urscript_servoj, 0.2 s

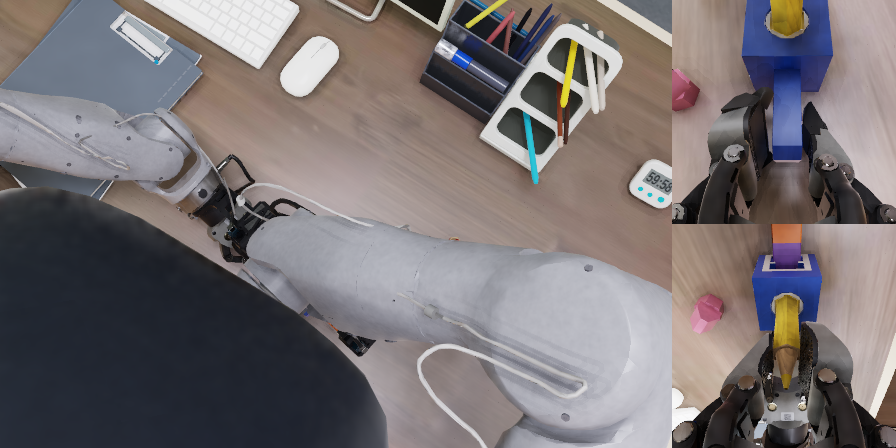R joints 25 -99 -44 -107 -154 -19 -40, 225 31 102, -1 0 -100, -99 17 1, 18. L joints 39 -40 9 -83 75 -30 31, 235 92 25, -14 -87 -47, -99 16 0, 19. Camera 194 -44 967, 15 9 -98, 54 -84 0
servoj([0.4320, -1.7326, -0.7618, -1.8602, -2.6796, -0.3346, -0.6921]) # right
rq_move(216) # right
servoj([0.6852, -0.7017, 0.1501, -1.4570, 1.3080, -0.5304, 0.5343]) # left
rq_move(214) # left

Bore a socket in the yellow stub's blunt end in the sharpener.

servoj([0.3995, -1.7068, -0.7442, -1.8617, -2.5891, -0.4589, -0.6663]) # right
rq_move(254) # right
rq_move(255) # left
